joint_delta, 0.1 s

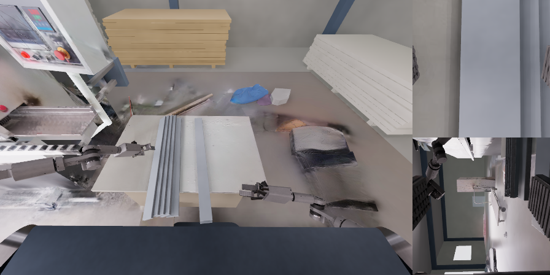R joints -107 77 72 -80 135 67 -42, 299 -168 145, 14 99 -5, 1 -5 -100, 67. L joints 65 57 -37 -86 -30 26 -81, 566 357 74, 52 -38 -76, 10 -86 50, 79. Torso joints 103. Base. Head 0 49. Camera 59 1 793, 65 0 -76, 1 -100 1

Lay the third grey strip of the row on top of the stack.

R500500500500500500500502 L494514504522505496500502 B500500500
